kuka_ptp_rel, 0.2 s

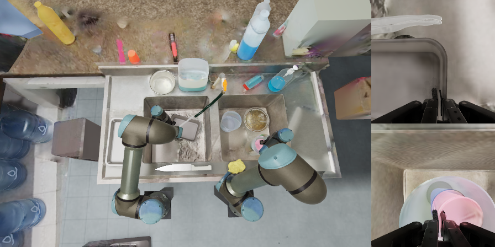R joints 42 -69 137 -160 -93 -47, 360 -468 237, -2 -4 -100, 0 100 -4, 5. L joints 76 -30 106 -166 -104 4, 555 186 37, -7 -23 -97, 28 93 -24, 5. Camera 188 77 1575, 24 -1 -97, -2 -100 0

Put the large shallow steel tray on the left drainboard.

R: PTP_REL {A1 -0.03, A2 2.75, A3 0.17, A4 -2.92, A5 0.00, A6 -0.02}
R: GRIP(0.0)
L: GRIP(0.3)
